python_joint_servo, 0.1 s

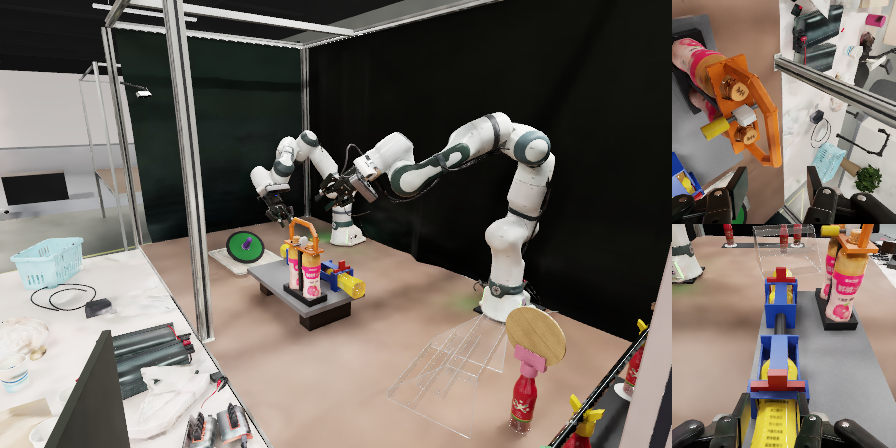R joints -73 46 91 -132 11 143 -90, 508 -257 271, -4 79 -61, 100 5 0, 41. L joints 93 12 -127 -124 6 168 -114, 587 161 460, 60 -50 -62, 73 3 69, 53. Camera 1284 1222 755, -56 -78 -28, -82 58 0
right.servo_j([-1.279, 0.795, 1.583, -2.296, 0.184, 2.493, -1.563])
right.gripper.move(0.041)
left.servo_j([1.627, 0.206, -2.215, -2.170, 0.110, 2.934, -1.984])
left.gripper.move(0.053)

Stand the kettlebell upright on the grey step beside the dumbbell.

finish()
